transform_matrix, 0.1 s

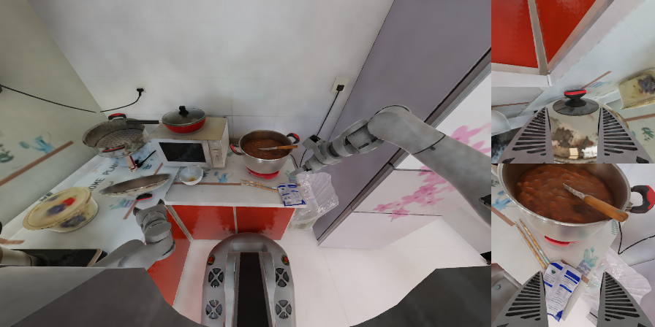R 407 -259 193, 48 16 -86, 55 -82 16, 104. L 262 490 85, 63 64 -44, -59 76 27, 91. Base. Camera -102 24 684, 75 -1 -67, 0 -100 1
right matrix: 0.681 0.555 0.479 0.407 0.554 -0.817 0.158 -0.259 0.479 0.158 -0.863 0.193; gripper: 0.104
left matrix: -0.502 -0.592 0.631 0.262 -0.090 0.761 0.642 0.490 -0.860 0.266 -0.435 0.085; gripper: 0.091
base: 0.000 0.000 0.000

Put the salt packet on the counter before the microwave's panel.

right matrix: 0.760 0.376 0.530 0.401 0.375 -0.920 0.115 -0.254 0.531 0.112 -0.840 0.148; gripper: 0.115
left matrix: -0.502 -0.593 0.629 0.262 -0.091 0.760 0.644 0.490 -0.860 0.266 -0.435 0.085; gripper: 0.092
